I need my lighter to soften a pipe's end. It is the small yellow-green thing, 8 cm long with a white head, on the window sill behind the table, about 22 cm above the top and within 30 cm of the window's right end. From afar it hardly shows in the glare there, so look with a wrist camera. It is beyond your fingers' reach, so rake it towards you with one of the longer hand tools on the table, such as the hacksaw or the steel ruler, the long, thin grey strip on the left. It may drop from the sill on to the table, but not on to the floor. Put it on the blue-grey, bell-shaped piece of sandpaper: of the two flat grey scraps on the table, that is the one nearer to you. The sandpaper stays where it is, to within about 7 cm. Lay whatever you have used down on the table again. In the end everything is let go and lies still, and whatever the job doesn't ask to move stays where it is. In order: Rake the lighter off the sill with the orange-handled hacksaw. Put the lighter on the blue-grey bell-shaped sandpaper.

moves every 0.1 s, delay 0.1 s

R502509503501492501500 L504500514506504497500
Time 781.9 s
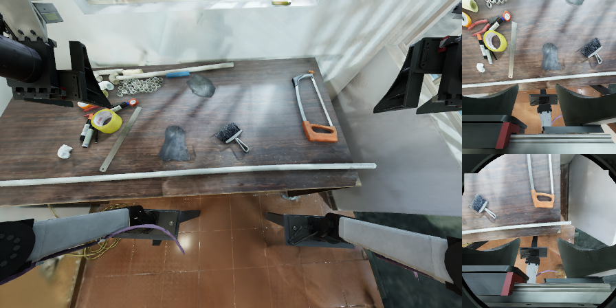C569 R589563301503588547600499495087 L418567309501588547600501496087

R504519506501485501500 L509499529511508494500
R504527508501478502494 L514498538515512491500
R502528508502474503494 L516497539516514490500
R500526508504471503493 L517499538515516489500
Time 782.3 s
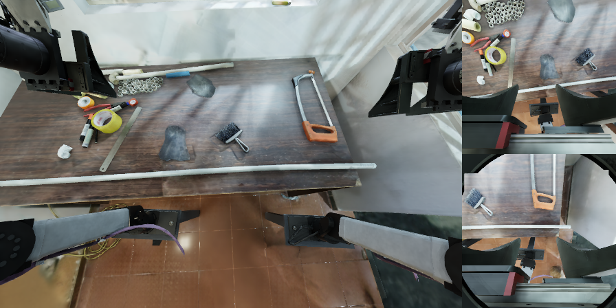C569 R592571303495589546600501509082 L420567321510580560599497489087

R499525508505470503500 L518499538515516489500
R499525509505470503495 L518499538516517489500
R499525510505470504500 L519499538516517488500
R500527511505470504495 L519498537515517488500
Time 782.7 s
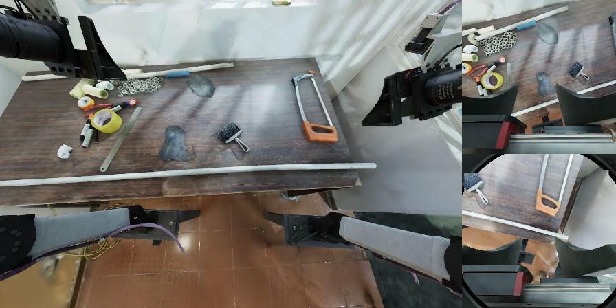C569 R594579305481587545594502535076 L424567335526565571596491474087

R501531513504470504500 L520498537515517488500
R501531513504470504495 L520498536516517489500
R501530513505470504500 L519498535515517489500
R501530512506470505495 L519499534515517488500
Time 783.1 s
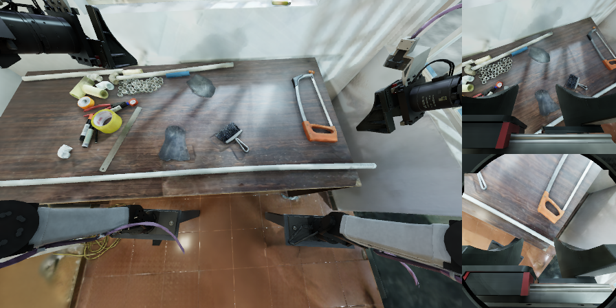C569 R596589308467586538581505559071 L429566350543547578590489458087

R501530512506470505500 L518499534514517488500
R500531511505470505495 L519501532513517487500
R500530511505471505500 L518500532513517487500
R502528512507471505495 L518501531512516487500
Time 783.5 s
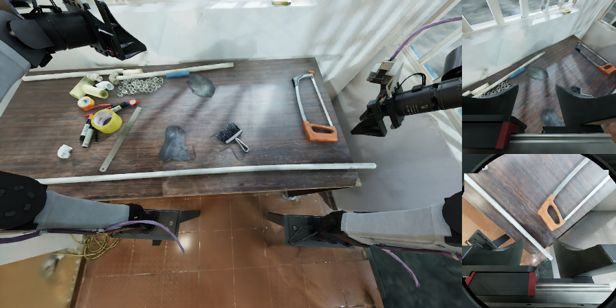C569 R597599311455585528561507579065 L434565365558524578581493442087

R504526513508472505500 L518503531510516487500
R505522515509472504495 L518504530509517487500
R504521516510472504500 L519503531509517487500
R504521515510476504500 L518497529510517488500
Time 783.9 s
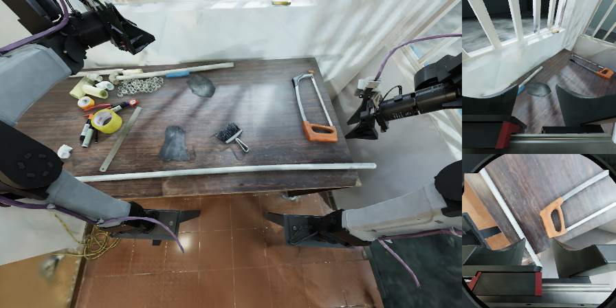C569 R599609312445582514537509592059 L437567379570504572572496430087

R504521514509480504500 L517490524509515489500
R503519511508485504500 L517487518507513491500
R502511509507490504500 L514488509502510494500
R501510507505494504500 L511489502500507496500
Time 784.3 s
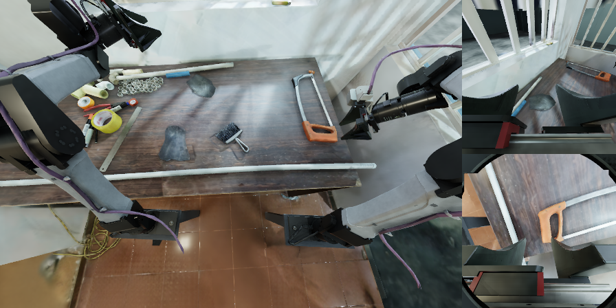C569 R600616314441580508520505598059 L440568388577491563563497423087

R500510507504496505500 L507486499501504498500
R500512506504498505500 L506485499503503499500
R500512506503499505500 L505487500503503500500
R499511504503499505500 L505487500503502500500
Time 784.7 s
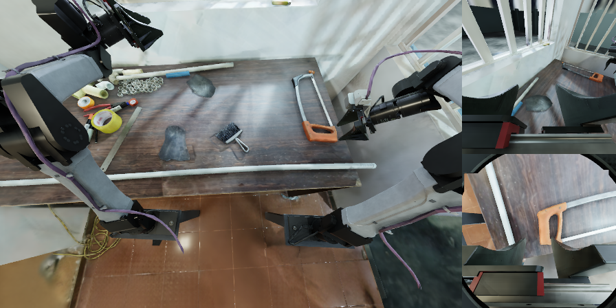C569 R601618316440580508516502599059 L441567387578490561561495421087

R497513502501499506500 L504491500503502500500
R497514501501499506500 L503496500
R497515500501500506500
R497512500501500505500
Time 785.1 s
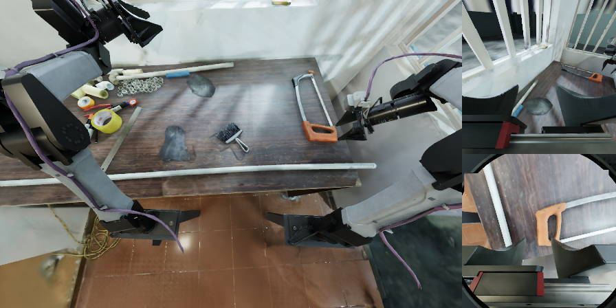C569 R601621316439579508515502599059 L443564387580488559560497420087

R497509500500501505500
R497506500500501505500
R497506500500501504500
R497506500500501504500
R497505500500501504500
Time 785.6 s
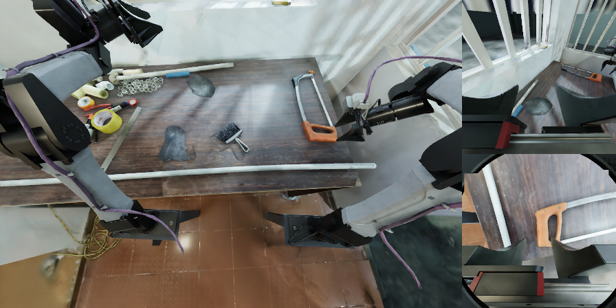C569 R601622316438578508514502599059 L443565387580488559560497420087

R497505500500501504500
R498503500
R499502500
hold
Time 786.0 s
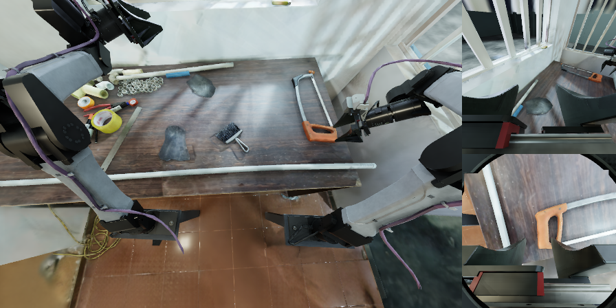C569 R600623316435576508515502599059 L443565387580488559560497420087

hold
hold
R494509503
R489518507
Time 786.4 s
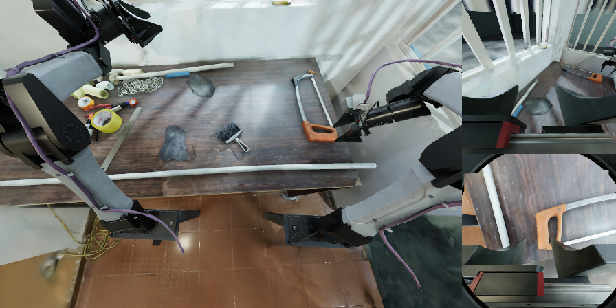C569 R601624317435576510515500599059 L443565387580488559560497420087

R488521505
R488521502497501501500
R491519500497501501500
R493518499497501500500
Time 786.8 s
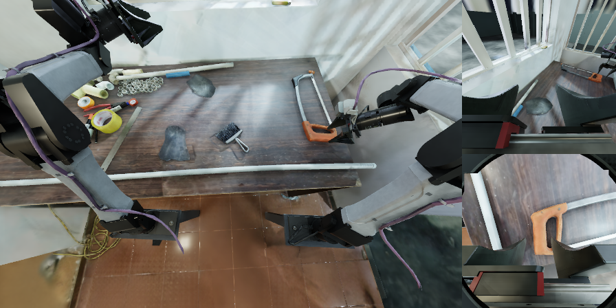C569 R599631318436576511516500599059 L443565387580488559560497420087

R494512500
R494510500
R494509501
R494510500
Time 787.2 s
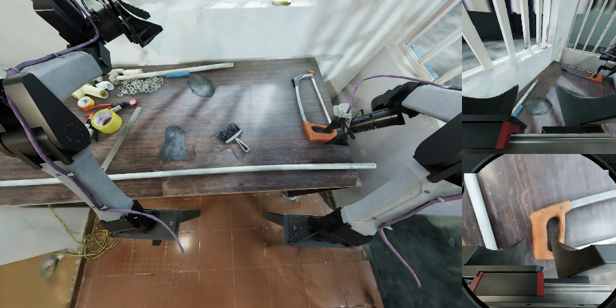C569 R599636318436576511516500599059 L443565387580488559560497420087

R494508499
R495507500
R495507501
R495508502
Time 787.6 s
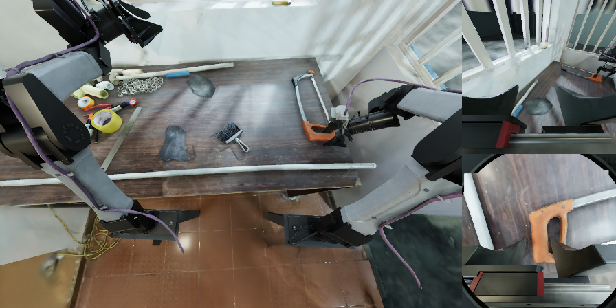C569 R599638318436576511516500599059 L443565387580488559560497420087

R494508501
R494505501
R494504500
R494504499
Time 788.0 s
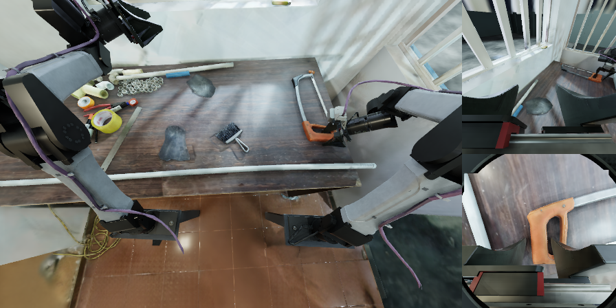C569 R599639319436576511517500599059 L443565387580488559560497420087

R494504499
R494504499
R494504499
R495504499
R495504499
R496504499
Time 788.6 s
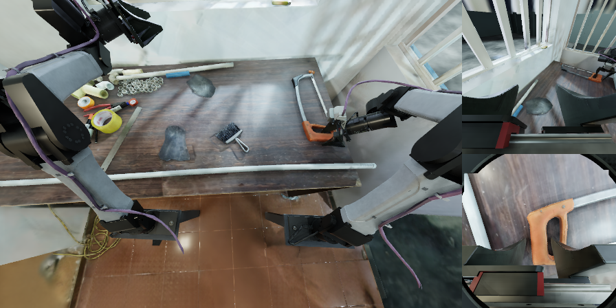C569 R598639319435576511517501599059 L443565387580488559560497420087

R496504498
R498504498
R498504498
R499504498
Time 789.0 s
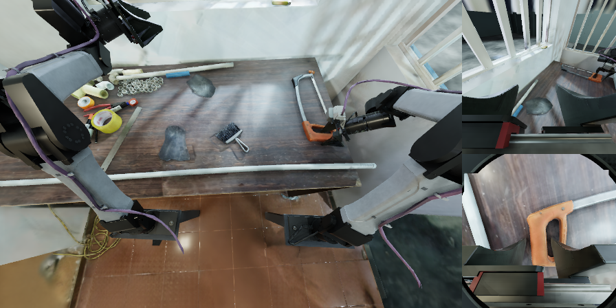C569 R598639319435575511517501599059 L443565387580488559559497420087

R500504497
R500503497
R500504497
R501504497498500499460
R500504497498500499460
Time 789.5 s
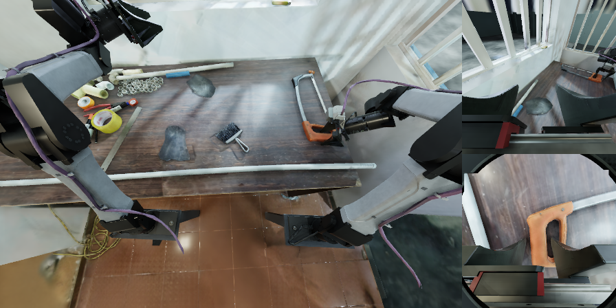C569 R597639320435575511517501599042 L443565387580488559559497420087

R502504496498500499460
R502504496498500499462
R502504496498500499462
R502504496498500499462
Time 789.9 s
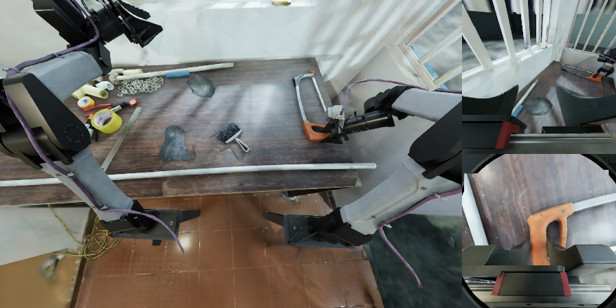C569 R597639320435575511517501599039 L443565387580488559559497420087

R502504496
R502504496
R502504496
R502504496
R502504496
R502504496
R502504496
R502504496
R502495496
R502486496
R499469498
R496453500
R493445508503502498490
R491442512505503497490
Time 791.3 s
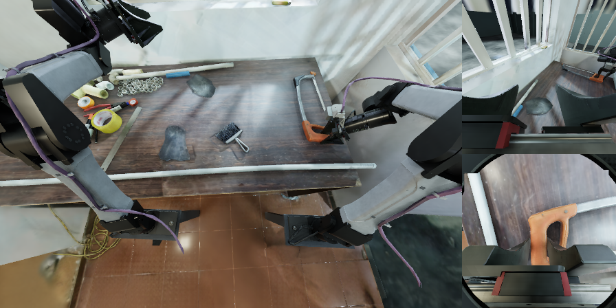C569 R594635317434575503514509599039 L443565387580488559560497420087

R492447514507503498490
R494452514509503498490
R498461513510502499490
R500464512510502499490
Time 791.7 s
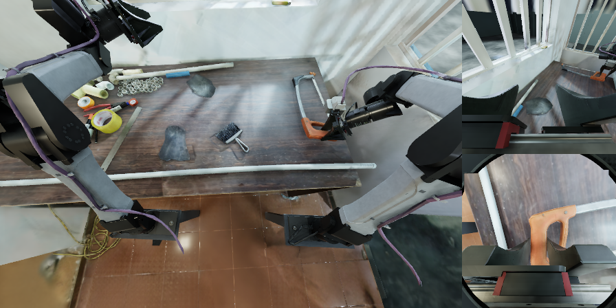C569 R591629317435576502515511598038 L443565387580488559560497420087

R502466512511501499490
R502466512511501499490
R502466512511501499490
R502466512511501499490
R502469513511501499490
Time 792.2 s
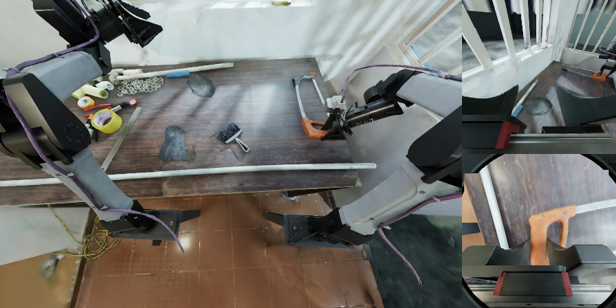C569 R591627317435576502516512598038 L443565387580488559560497420087

R502474514511500500490
R501482510509500501490
R499491506505500502490
R499498503503499502490
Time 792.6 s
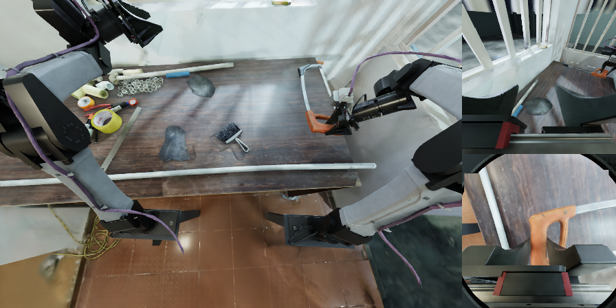C569 R591621320436577508517504598038 L443565387580488559560497420087

hold
hold
hold
hold
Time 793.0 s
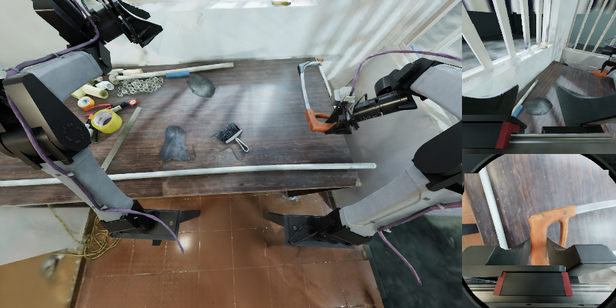C569 R591620320435576509516502599038 L443565387580488559560497420087

hold
hold
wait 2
R481487502500503505490
R461473503501505511490
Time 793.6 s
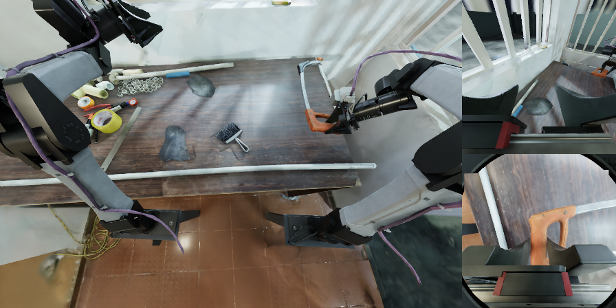C569 R590620320435575509516502599038 L443565387580488559560497420087

R445460504501507516490
R433451504501508519490
R430449503501509521490
R432452500498509522490
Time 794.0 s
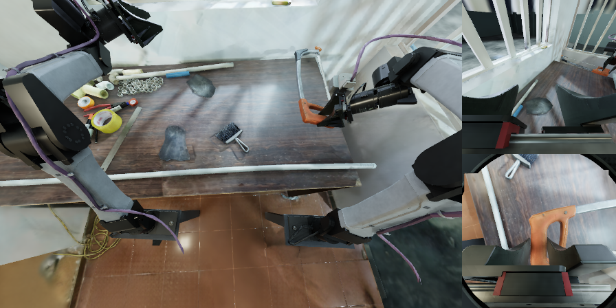C569 R574607325426565518521498598038 L443565387580488559560497420087

R434453497495510523490
R435453496493510524490
R435452494492509524490
R436450492490508524490
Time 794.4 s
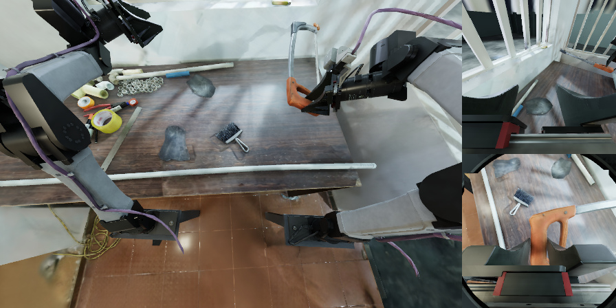C569 R554591329417548528529495595038 L443565387580488559560497420087

R438451492488508524490
R441454492485508524490
R447461496483508522490
R452467502482508520490
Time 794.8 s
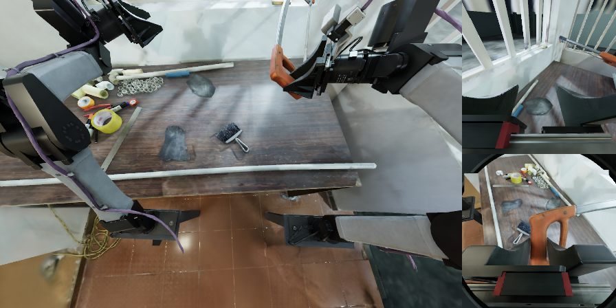C569 R534572332409525533533496594038 L443565387580488559560497420087

R460475513483507518490
R466479523485508516490
R473486533487509513490
R476490540489510512490
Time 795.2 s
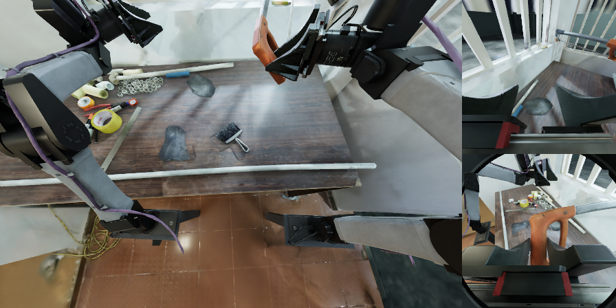C569 R522561336405510531532508595038 L443565387580488559560497420087

R484491536492510509490
R490490530495510507490
R495491522497509504490
R497492518500509502490
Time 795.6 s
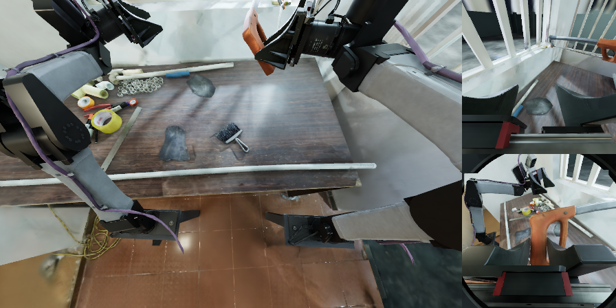C569 R517559342405505532532518593038 L443565387580488559560497420087

R498495516501509501490
R498496516502508501490
R498497516502508500490
R499497516502508500490
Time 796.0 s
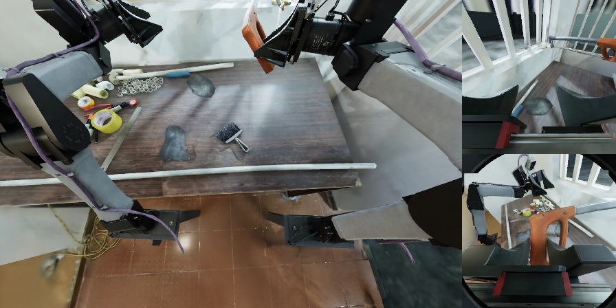C569 R517558342405505532532518593038 L443565387580488559560497420087

R500498515502508500490
R501499512501507500490
R502500509501506500490
R501500506500504500490
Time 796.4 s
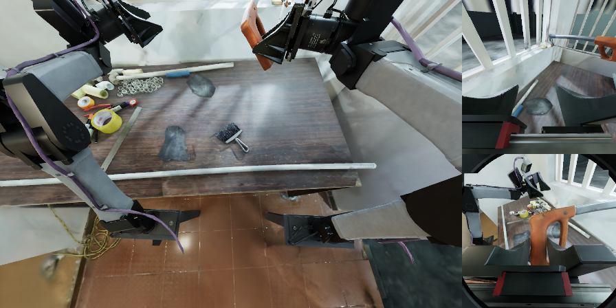C569 R517558345407504538538517591038 L443565387580488559560497420087

R500500503
hold
hold
hold
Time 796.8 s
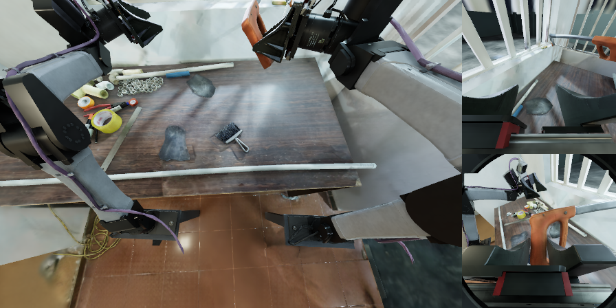C569 R517558346408504540540517590038 L443565387580488559560497420087

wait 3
R498488508
R496478518
R495477526
R495483529
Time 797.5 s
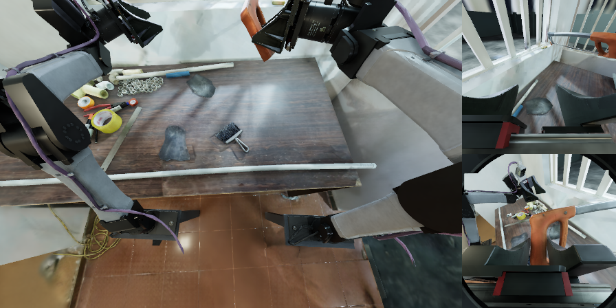C569 R516552351408504540540517590038 L443565387580488559560497420087

R495493531
R495501533498499500490
R495505533
R496505531
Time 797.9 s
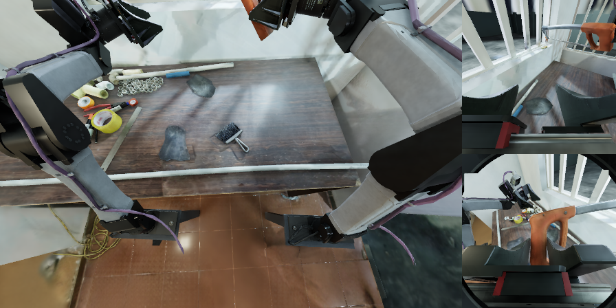C569 R513550363408504540540517590038 L443565387580488559560497420087

R498503520
R500506512499499501490
R501508507
R502507505
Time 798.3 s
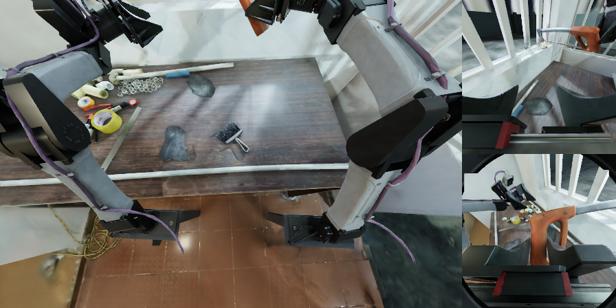C569 R512552370408504540540519590038 L443565387580488559560497420087

R502510503498499500490
R503511502
R503509501
R503508501498499500490
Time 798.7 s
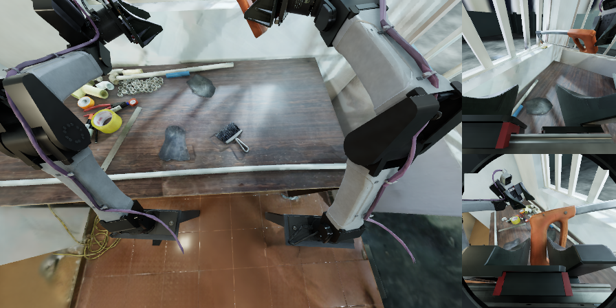C569 R512554371408504540540519590038 L443565387580488559560497420087

R503509501496499501490
R503509502494499501490
R504509502494499501490
R504507503494499501490
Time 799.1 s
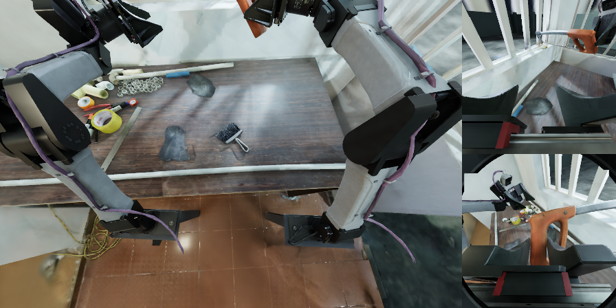C569 R512555371408504539539522589038 L443565387580488559560497420087

R504505502495499501490
R503502501495499501490
R504501501495499501490
R505501502496499501490
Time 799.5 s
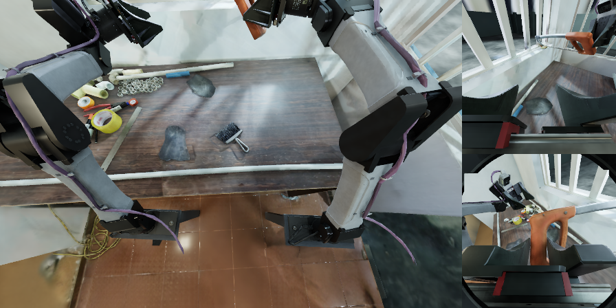C569 R511555372408505539539527588038 L443565387580488559560497420087

R505503503496499501490
R506504503495499501490
R507505503494500501490
R507506503493500502490
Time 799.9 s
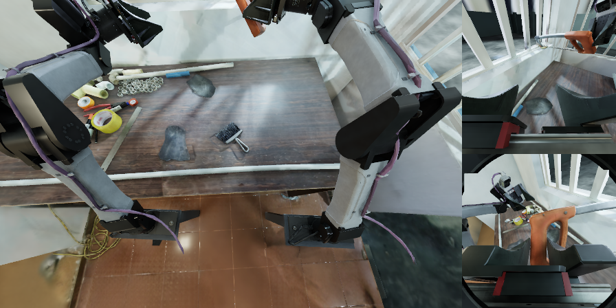C569 R511554373408505538538528588038 L443565387580488559560497420087

R507507504492500502490
R508509504493500501490
R507510503493499501490
R507511502494499501490
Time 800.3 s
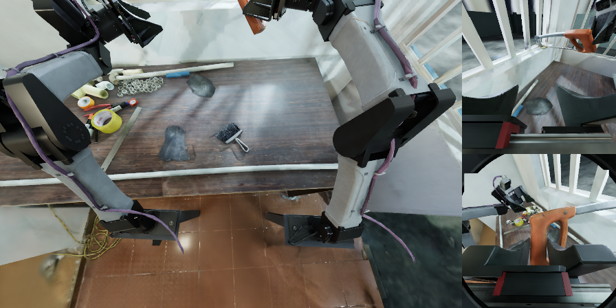C569 R511553373408505538538529588038 L443565387580488559560497420087

R507512502494500501490
R500500500500500500490
R500500500
hold
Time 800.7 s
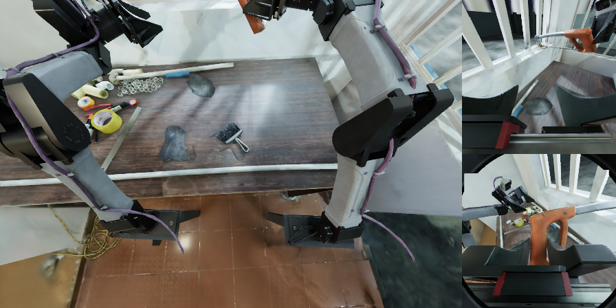C569 R511553373408504538538529588038 L443565387580488559560497420087

hold
R504500498498500500490
R508500496497500501490
R510487476490500503490
R513474455483500504490
R515459437479500506490
R515448428478500508490
R511478441483499501490
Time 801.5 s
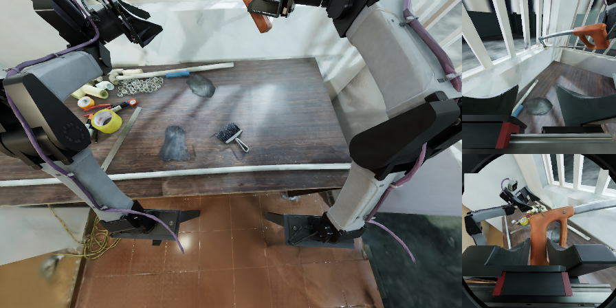C569 R514543359408506538537540584038 L443565387580488559560497420087

R508511456488498494490
R506535472496497488490
R506544478502497485490
R506540477507496484490
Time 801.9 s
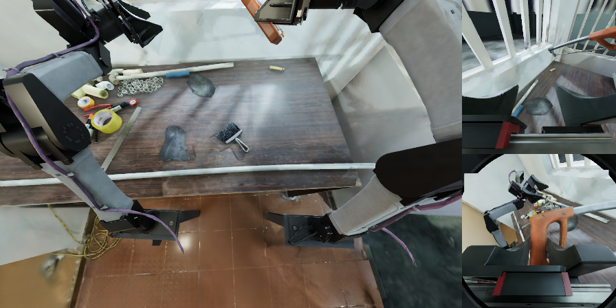C569 R517552349408521534540552576038 L443565387580488559560497420087

R508530474511495484490
R507522470513494485490
R506520468514493485490
R505523468513492485490
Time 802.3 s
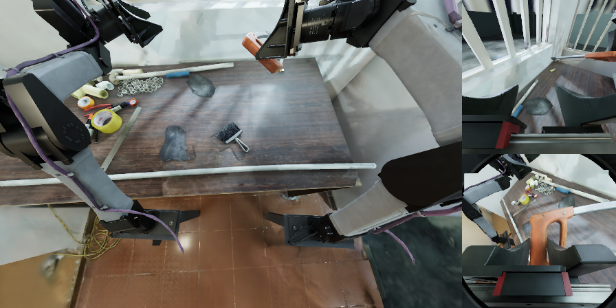C569 R519566343412535532545544578038 L443565387580488559560497420087

R507528470510492484490
R508532472509493484490
R509534473508493484490
R511534473508493485490
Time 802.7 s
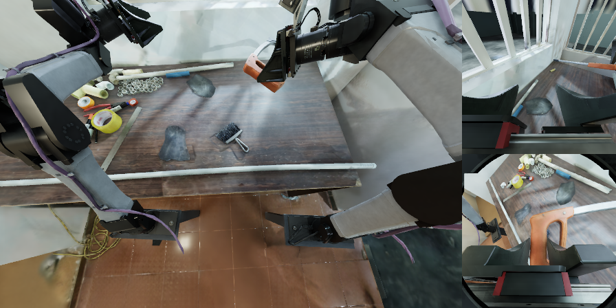C569 R522578335417549528547533582038 L443565387580488559560497420087

R511533472508493485490
R512532472507493485490
R512532471507493485490
R513533472506493485490
